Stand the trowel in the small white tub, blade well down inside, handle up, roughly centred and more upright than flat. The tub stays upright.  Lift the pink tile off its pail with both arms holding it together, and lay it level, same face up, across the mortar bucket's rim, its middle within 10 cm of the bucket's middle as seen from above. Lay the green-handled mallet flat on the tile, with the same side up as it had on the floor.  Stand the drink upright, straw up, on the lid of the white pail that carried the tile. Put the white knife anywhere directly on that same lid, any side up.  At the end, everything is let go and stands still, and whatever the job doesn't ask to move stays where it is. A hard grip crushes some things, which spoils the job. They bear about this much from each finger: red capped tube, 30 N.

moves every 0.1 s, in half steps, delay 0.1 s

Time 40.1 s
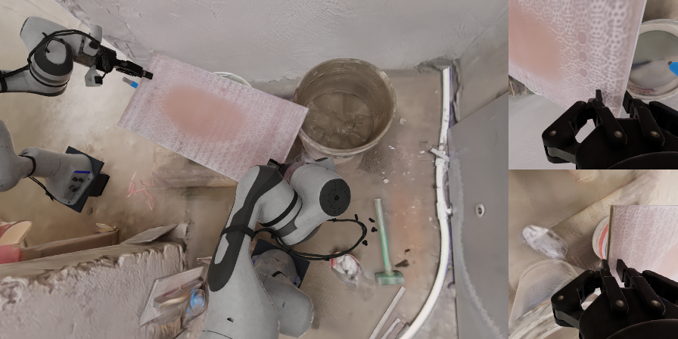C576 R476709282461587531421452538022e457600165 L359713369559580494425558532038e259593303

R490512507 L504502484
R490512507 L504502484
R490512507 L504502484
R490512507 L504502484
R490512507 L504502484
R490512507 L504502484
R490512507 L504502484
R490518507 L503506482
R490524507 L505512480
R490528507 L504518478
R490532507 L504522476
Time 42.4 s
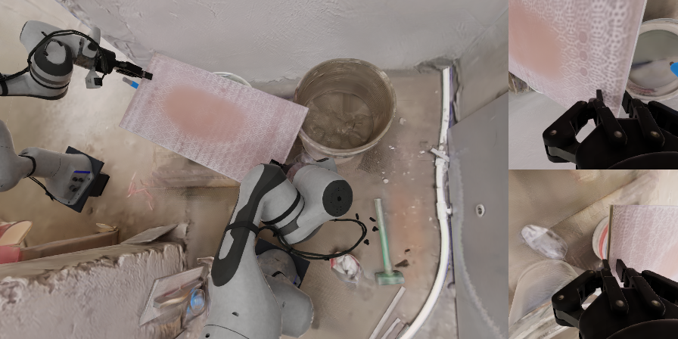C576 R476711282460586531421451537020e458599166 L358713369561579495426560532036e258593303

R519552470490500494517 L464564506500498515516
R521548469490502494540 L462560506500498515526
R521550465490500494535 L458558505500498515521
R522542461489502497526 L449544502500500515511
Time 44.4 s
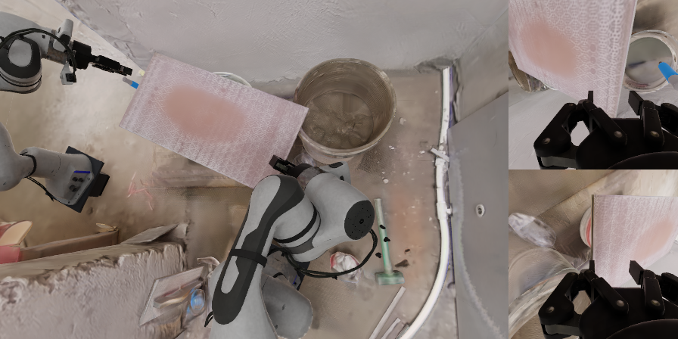C576 R480698282455579542427441533063e453604158 L349699365561579494427559534062e240592294

R509514502 L500508508
R507502504 L504498507
R504496505 L506492507
R501494504 L506490507
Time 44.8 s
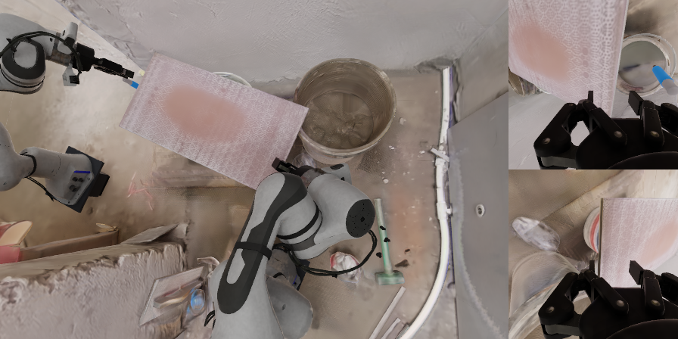C576 R481700282456580541426442535063e453603160 L348701365560580494426558534062e242592295

R499494502 L505492505
R499494502 L503496503
R496494501
R496494501
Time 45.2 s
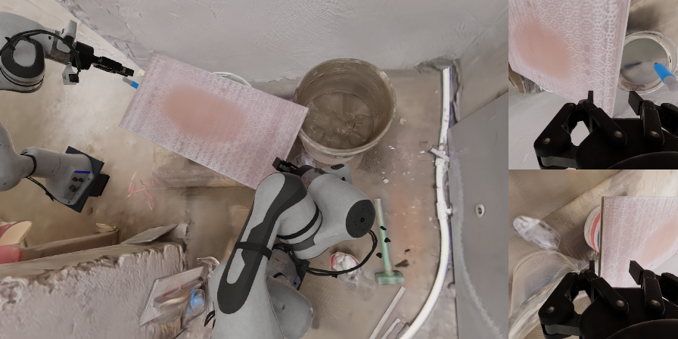C576 R482700282457580542426442535063e453603160 L349700366560579494427558535062e242592295

R496496501
R498496501
hold
hold
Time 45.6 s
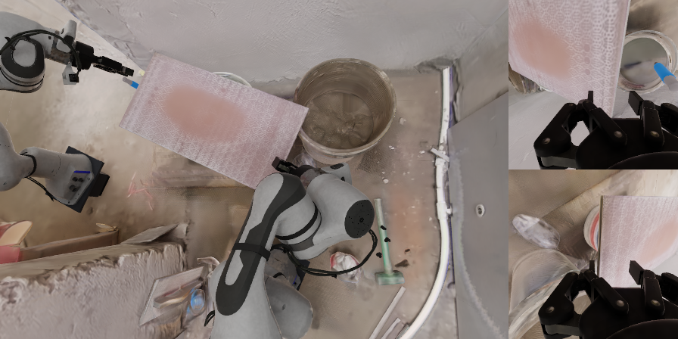C576 R481699283457580542426442534063e453603159 L349700366561579495426558534062e242592295

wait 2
R488518510 L513518494
R481536520500502500500 L525536491498500501500
R474550526 L535548490
R476558525 L538550494
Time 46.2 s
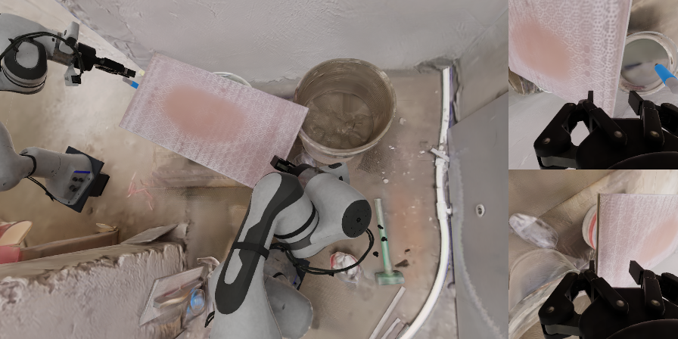C576 R480700284457579544427441534063e454602160 L350703365560580494426558534062e243592296

R481556522 L535544501
R488548518499500498500 L533536505
R494538514 L525524508
R495532512e511482540 L521518509
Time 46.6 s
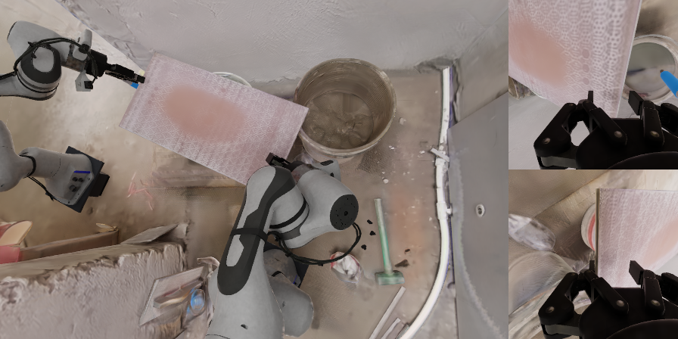C576 R476707288457579544427441535063e459599165 L355710364559581494425557533062e250592299

R496528509e506484538 L519514509
R496528509 L519512507
R498528509 L518512505
R498528509 L520514505
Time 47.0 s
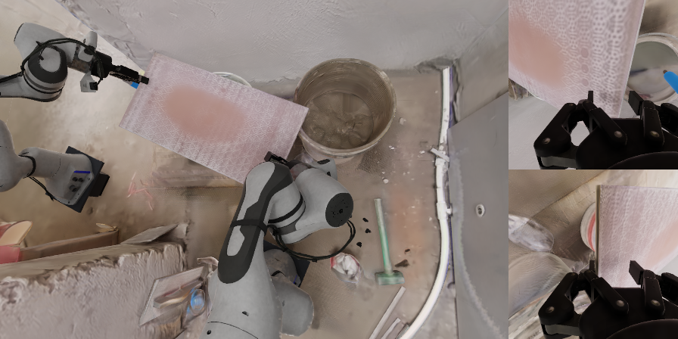C576 R475709289457579544427441535063e460598167 L356712364559581494425557533062e254592301

R498524509 L516510506
R500518506 L514506506
R502514506 L510502508
R504510505499496498460 L508500506503502495460
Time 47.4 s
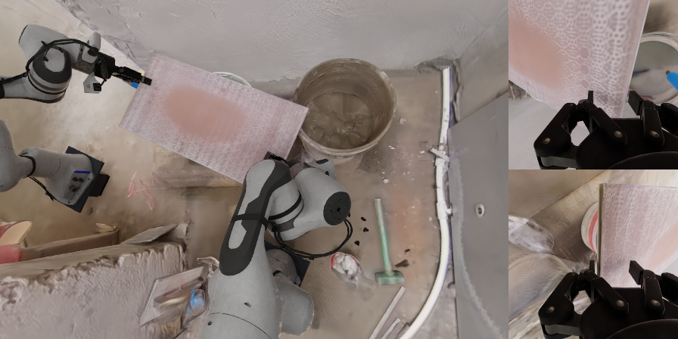C576 R474711289458579544427441535063e461597170 L357713364559581493425557533062e256592302

R504508505499496498460 L507500504503502495460
R504508505499498498460e496492522 L507498504503502495460
R504506505499498498460e493494521 L505498505501502498460
R494500508500496500460 L505498503501502498460
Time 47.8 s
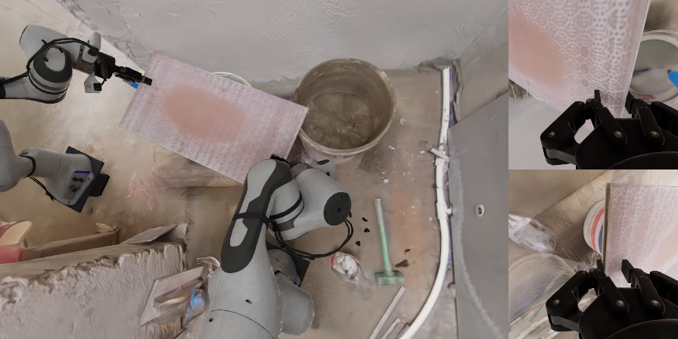C576 R475712289459580544427442536039e461597171 L358714364559580494425558533043e256592302

R494498508500496500462 L505498503502502499460
R494498508500496500462 L505498503502502499460
R494498508500496500462e491496513 L505500503
R494498508e491496513 L505500503
R494498508 L505500503
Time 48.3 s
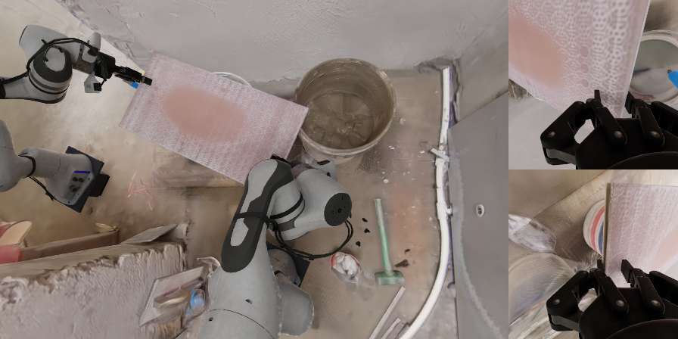C576 R475712289458579544427442536038e460597171 L358714364560580494425558533043e256592302

R494498508 L505500503
R494498508 L505500503
R494498508 L505500503
R494498508 L505498503
R487496506 L512496492499504498490
R482494503499496504490 L518494483498504499490
R478484510501496504490 L525482477497504497490
R473474516504494505490 L531470471496504493490
R471462523506494507490 L536458465497502490490
R469452529508492508490 L543444459496502487490
R470438533510492508490 L544428457498500484490
R471424539513492509490 L548414456499498482490
R473414539513490509490 L549402453499498482490
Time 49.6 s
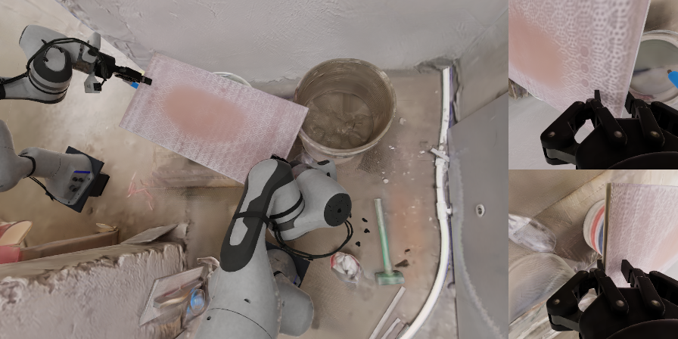C576 R475712289459579544427442536038e459597171 L358714364560580494425558533043e256592302

R477402536513490509490e471516469 L551390451497498482490
R482386534513490509490e462522459 L555374450497500482490
R478388533512490507490 L553378452497500482490
R479378529512490507490 L553366450499502482490
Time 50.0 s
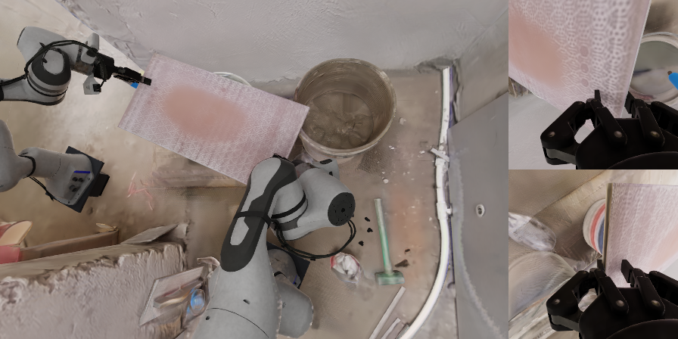C576 R477710289458579544427441535038e458597171 L358712363560580496425558531043e255592301

R484370523510492508490 L558360449500502484490
R477382521510492508490 L556368449498504484490
R483374515510492508490 L563362449498504484490
R477388515508494508490 L557376451498504484490
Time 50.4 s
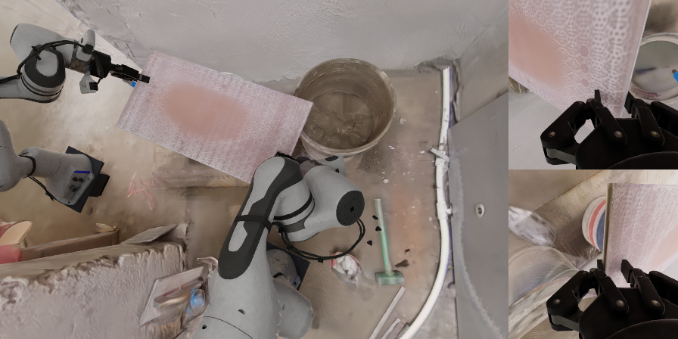C576 R480704290458579545426441533038e455598169 L360705362560580497424558530042e251592298

R498392509508494508490 L582380450498506484490
R493404512508494508490 L578390453498506484490
R515404508508496508490 L602388457498508484490
R505410511508496508490 L593394462498508486490
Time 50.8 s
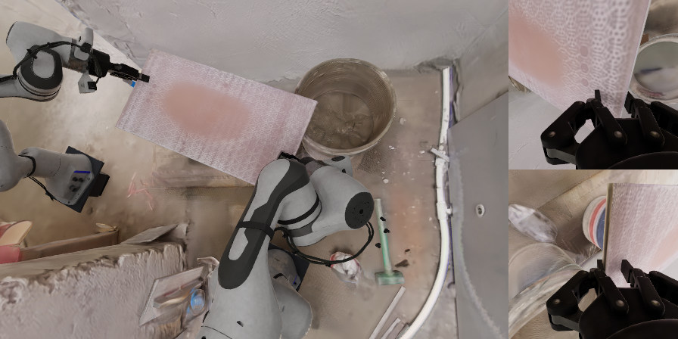C576 R483701289458579545426441533038e453599168 L363702360561579497425559530042e250592297

R498412515508496508490 L587400463498508486490
R514418513508498508490 L604406465498508486490
R531424508508498506490e491502498 L625412463499510488490
R525426510508496506490e489502499 L618414463497510488490
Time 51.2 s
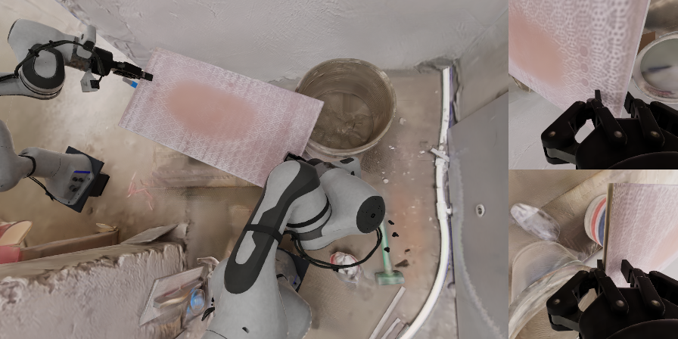C576 R488699287458578546427441534037e453599168 L368699360561579497425559530041e253592298

R524428512508496506490 L617416464497510488490
R533430514506496507490 L625418465497510488490
R544430511506496507490 L637418464497510488490
R531430514506496507490 L623418464497510488490
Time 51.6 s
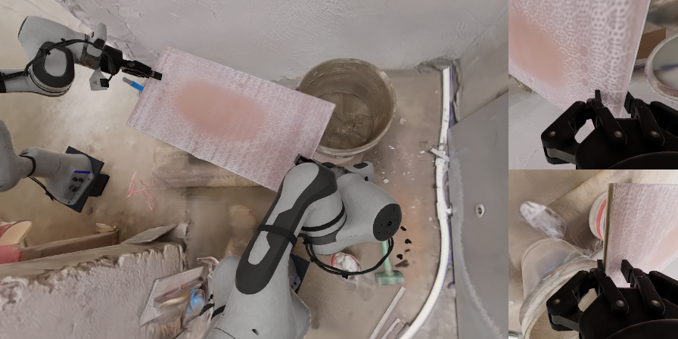C576 R496699285459578547427441535037e453598171 L377699360561579496426559532041e259593300

R525430516506496507490 L618418463497510488490
R531432514506496507490 L625418463497510488490
R542432511506496507490 L637418462497510488490
R528430513508496506490 L622416460497510488490
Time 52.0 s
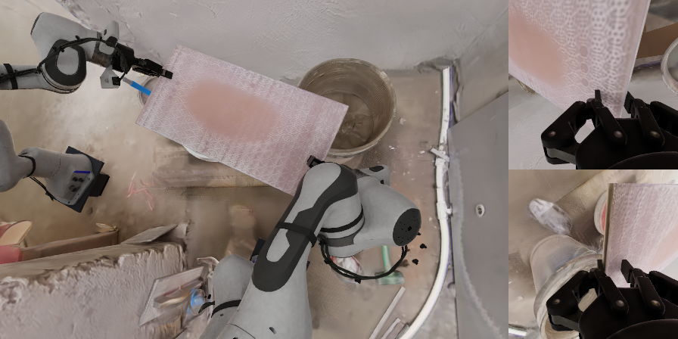C576 R505699283460579547428441537037e456596175 L388699360561579495426559533041e267594303

R525432514508496506490 L615418460497510488490
R528432513506496507490 L622418460497510488490
R540432510507496509490 L636416460497510488490
R527430513507494509490 L621416458497510488490
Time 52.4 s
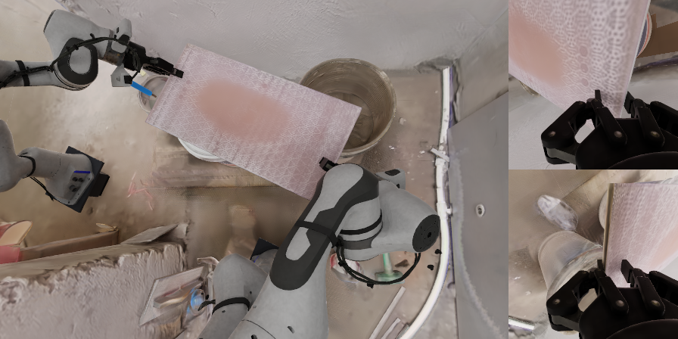C576 R513699282461579548429441538037e459595178 L397699360561579494427559534041e274596305

R523430514506494507490 L615416458497510488490
R527432513507496509490 L621418458495510489490
R538430510507496509490 L634416459495512489490
R524430512508496508490 L619416459497510488490
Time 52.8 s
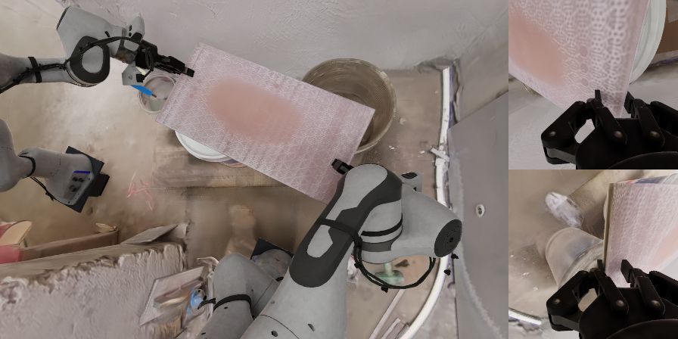C576 R520699281462579549429441539037e462594181 L405699361561579494427559535041e280599306

R520430513508494506490 L615416458497510488490
R527432513508494508490 L621416456497510488490
R536430511507496509490 L633416457495510489490
R522430513507494509490 L618416455497510488490
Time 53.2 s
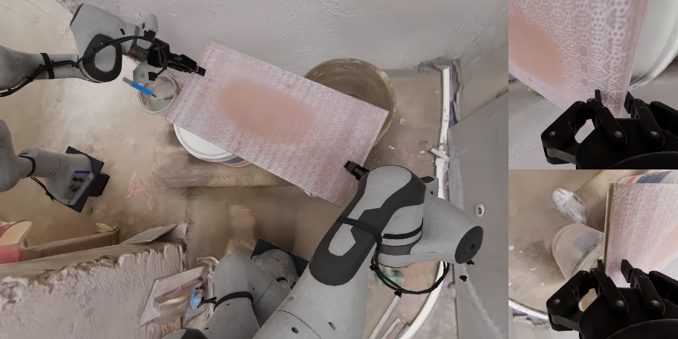C576 R529699279463578549430441540037e466593185 L415699361561579493428559536041e287602308

R516430514507494509490 L612416456497510488490
R523430514508494508490 L618416455495510489490
R534430511508496508490 L633414455495512489490
R521430515508494508490 L618414455495510489490
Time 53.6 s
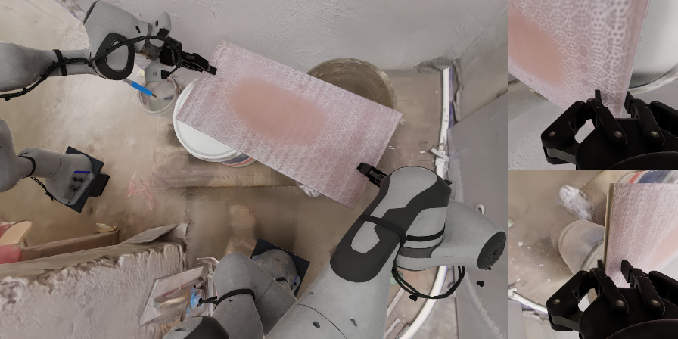C576 R538699277464579550430441541037e470592189 L425699361560579491428559537041e294607310

R517430516508494508490 L612414454497510488490
R523430514508494508490 L618416453497510488490
R533430514508496508490 L630414454497512488490
R519428516508494508490 L616412453497510488490
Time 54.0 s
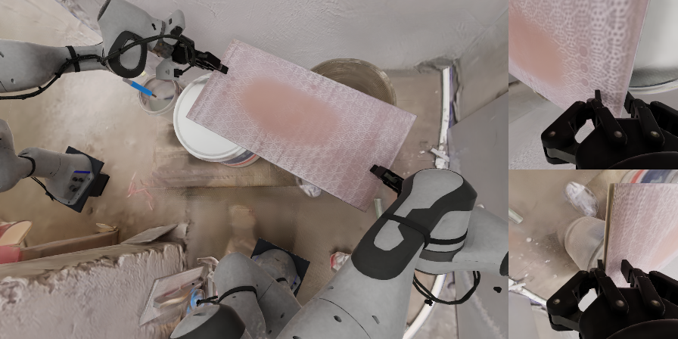C576 R545699276464579550431441542037e474592193 L434700361560579491429559538041e299611312

R516430519508494508490 L610414455497510488490
R522430519508494508490 L616414455497510488490
R534430518508496508490 L631412455497512488490
R520430521510494508490 L614412456497510488490
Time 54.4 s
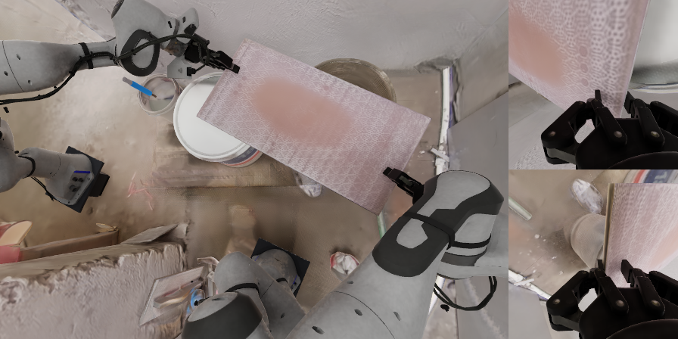C576 R553698274465579550432442544037e478592196 L443700361560579489429559539041e305617313

R515430523510494508490 L608412456497510488490
R521440523513494509490 L614420456497510488490
R531448523513496509490 L627424457497510488490
R520446526513494509490 L612424456497510488490
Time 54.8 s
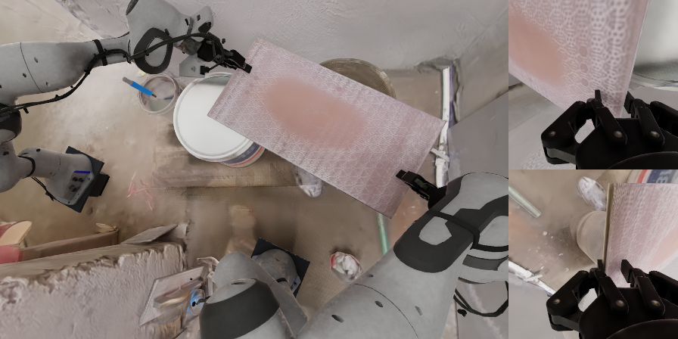C576 R562699271466579551432442546037e483593201 L454701360560579488430559540041e312626315

R504442530513494509490 L593422455497508488490
R497454534513492509490 L583432456497508488490
R495468535515494510490 L581440457499508488490
R491480536515492510490 L577448456499508490490
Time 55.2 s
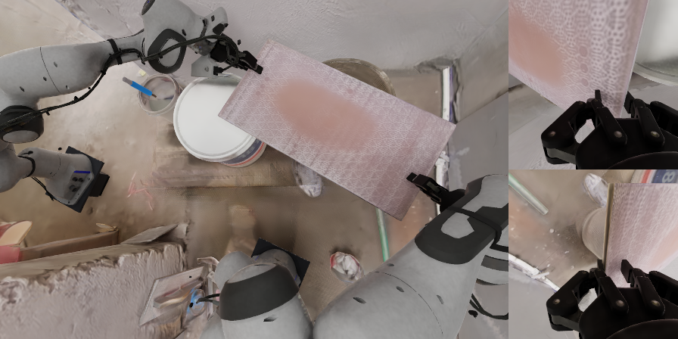C576 R568703270466579551433442546037e488595206 L461704360560579487430559540041e317634317

R487486535516492512490 L573456455499508490490
R481482536515492510490 L566454455499508490490
R478476539515492510490 L562450456497506488490
R474464542517492508490 L556440455497506488490
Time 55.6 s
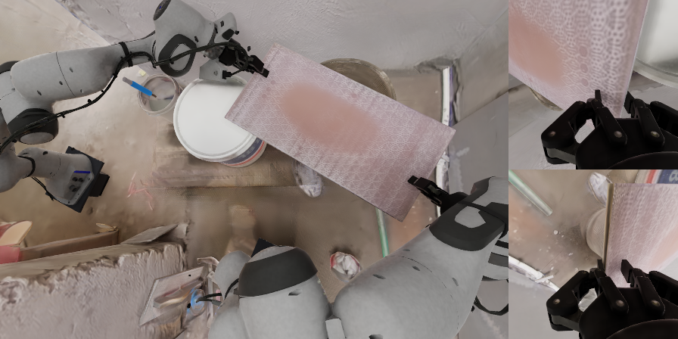C576 R571711269465579551434441547037e493597211 L464711360559580487430558542041e320640318

R471454543517492508490 L552434455497506488490
R468456540515494508490 L544442455497506490490
R464464535510494508490 L535456455496506493490
R468472527508494506490 L528472459496504495490
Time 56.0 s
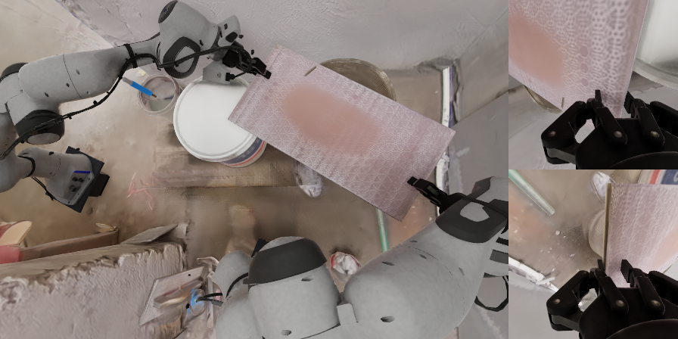C576 R571714269465578551434440546037e496598213 L465712360558580487430558542041e321643318

R471480523506494507490 L523484464497504497490
R472484520506494507490 L521488465498504499490
R475488515504494505490 L517494470
R478492510503496503490 L513500473498504501490
R481496507501496504490 L510506476
R485500504 L507510479499504502490
R486504502 L505514482
R486504502 L503516482
R491504498501496502490 L503516487
R495506495498496501490 L500518492499502504490
R495506495498496501514 L500518492499502504515
R495504495498496501514 L500516492499502504515
R495504495498496501514 L500516492499502504515
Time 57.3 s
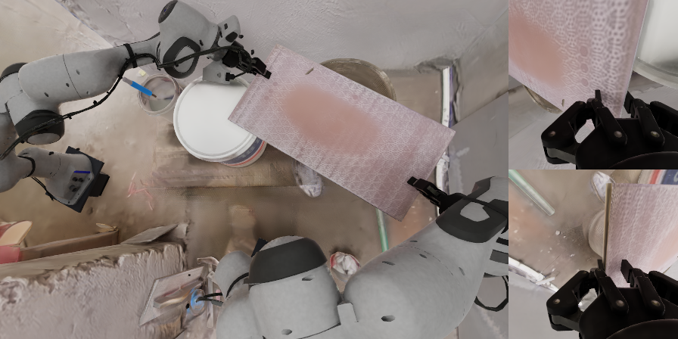C576 R571714269464578551434440545040e496598213 L465712360558580487430558543043e321643318

R496506495498498501508 L498516494499502504509
R499504490 L499510502
R501504487 L496506507
R503504487 L496506507
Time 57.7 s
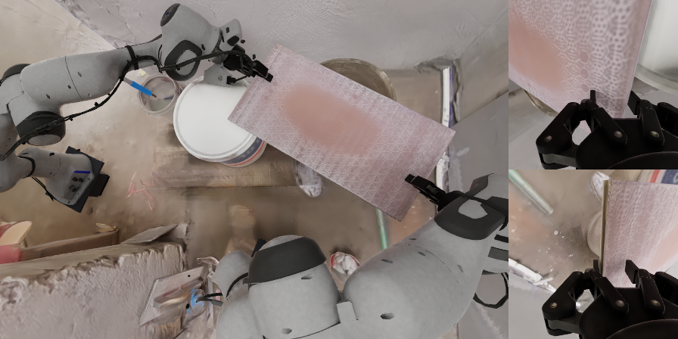C576 R571714270464578551433440545051e496598214 L465714359558581487430557544056e322643318

R503504487 L496506507
R501502487 L496506507
R499502490 L496506507
R498500494 L495506505
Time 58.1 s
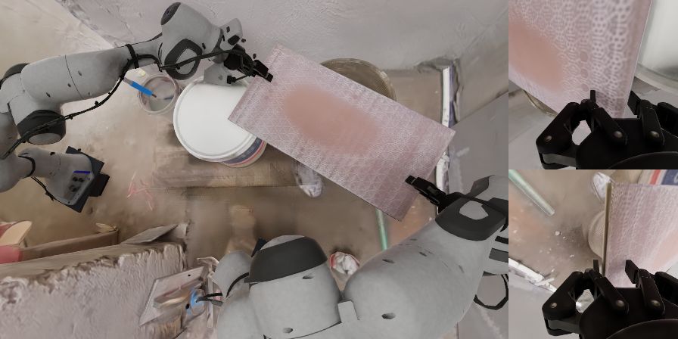C576 R571715269464578551434441545051e496598214 L465714359557581486430557543056e322644318

R497500497 L497504505
L497504503
L497504503
L497504503
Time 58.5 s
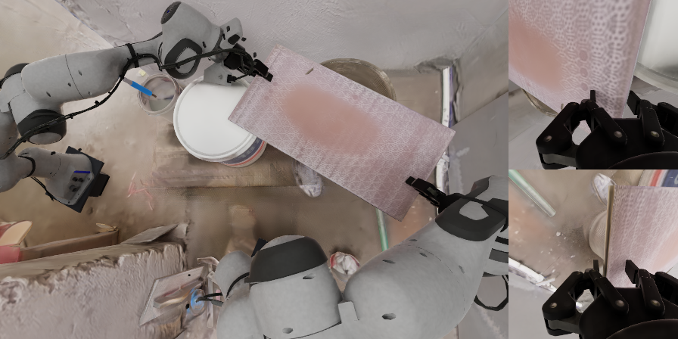C576 R571715269464579550433441545051e496598214 L465714359557581486430557543056e322644319

L497504503
R506484490 L487488504
R513470480 L475472507
R525448462500496500500 L448440498
R531426448499492498500 L423406484
